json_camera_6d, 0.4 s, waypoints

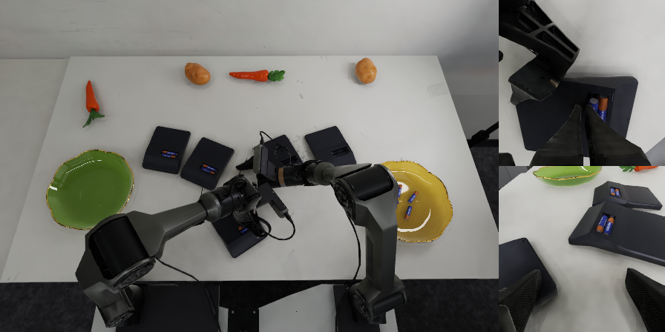R -30 50 892, -90 14 41, 6 -90 43, 94. L -10 147 825, 2 40 91, 57 75 -34, 3. Camera 857, 0 -41 -91
{"right": {"position": [-0.030, 0.050, 0.892], "rotation": [-0.430, -0.411, -0.804, 0.059, -0.901, 0.429], "gripper": 0.094}, "left": {"position": [-0.010, 0.147, 0.825], "rotation": [0.824, -0.524, 0.214, 0.566, 0.750, -0.344], "gripper": 0.003}}

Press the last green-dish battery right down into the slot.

{"right": {"position": [-0.024, 0.059, 0.905], "rotation": [-0.472, -0.394, -0.789, 0.052, -0.906, 0.421], "gripper": 0.094}, "left": {"position": [-0.009, 0.139, 0.809], "rotation": [0.829, -0.509, 0.231, 0.559, 0.752, -0.349], "gripper": 0.014}}
